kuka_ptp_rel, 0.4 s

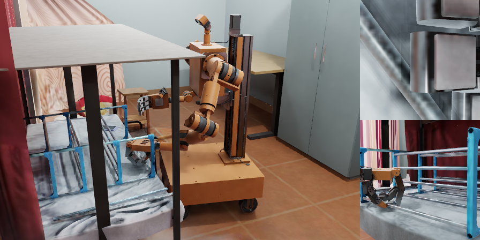R joints 54 -69 -85 -94 19 -27 90, 321 -323 216, -5 99 12, -59 -12 80, 114, tips -130 -31 146, -225 -161 109, -204 -194 105, -174 -219 94. L joints -115 -53 -7 88 86 -48 52, 475 240 14, -15 -1 -99, 92 37 -15, 0, tips -139 69 118, -121 91 111, -67 84 91, -45 108 83. Torso joints 358. Base. Camera 586 2128 964, -17 -92 -34, -98 18 0

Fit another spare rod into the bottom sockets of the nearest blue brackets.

R: GRIP(113.6)
L: PTP_REL {A1 -0.01, A2 0.48, A3 0.16, A4 0.18, A5 0.26, A6 0.02, A7 -0.27}
